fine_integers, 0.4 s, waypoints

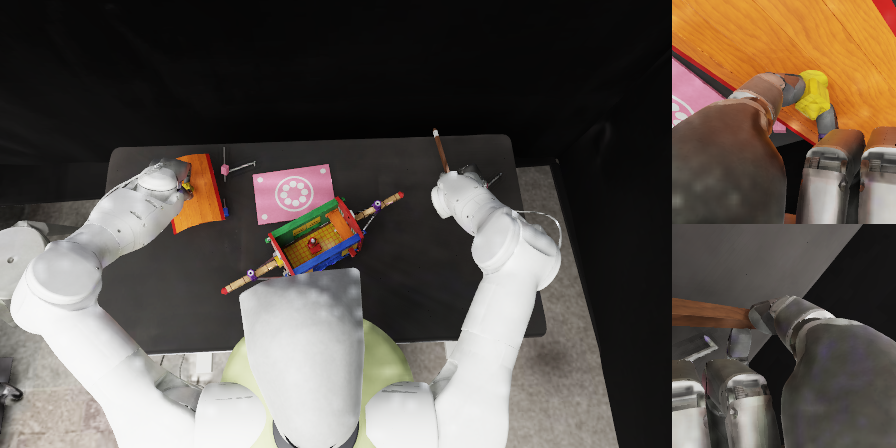R 598 -367 67, 42 27 -87, -15 96 23, 7, tips -37 -85 194, -35 -98 193, -20 -74 103, 1 -77 96, 20 -84 87. L 560 336 115, 2 7 -100, 96 28 4, 17, tips -42 80 196, -41 105 197, -20 74 102, 0 76 96, 18 82 86. Camera 58 -20 1217, 33 -2 -94, -3 -100 1
59790,-36718,6737,-1261,26656,3615,682,-3652,-8541,19364,-3450,-9777,19291,-1978,-7427,10269,89,-7706,9634,2016,-8410,8678,56003,33643,11466,-18747,-24899,-1051,1688,-4249,7979,19632,-4093,10547,19665,-1967,7381,10155,18,7573,9630,1763,8180,8606

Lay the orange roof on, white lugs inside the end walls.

59712,-36072,7476,-748,26424,4401,0,-3654,-8537,19367,-3451,-9779,19292,-1970,-7413,10284,89,-7707,9633,2016,-8410,8678,56154,31597,12835,-19560,-24479,-1129,0,-4249,7978,19632,-4092,10544,19664,-1962,7372,10164,18,7572,9630,1763,8180,8606
